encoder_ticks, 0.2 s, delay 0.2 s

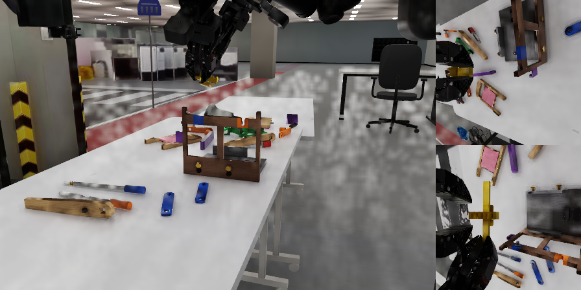R joints -50 -46 52 -116 51 -32 74, 476 -94 280, 49 22 -85, -4 97 23, 36. L joints -92 35 -101 -107 -127 -41 20, 474 -26 247, 20 -52 -83, 97 -2 24, 14. Camera 174 842 318, 27 -92 -27, -96 -28 0
1483,1521,2637,727,2624,1688,2895,36,1002,2451,897,827,602,1579,2273,14

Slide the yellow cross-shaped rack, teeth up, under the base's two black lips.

1485,1538,2650,756,2646,1683,2878,36,1002,2451,897,828,602,1579,2273,0
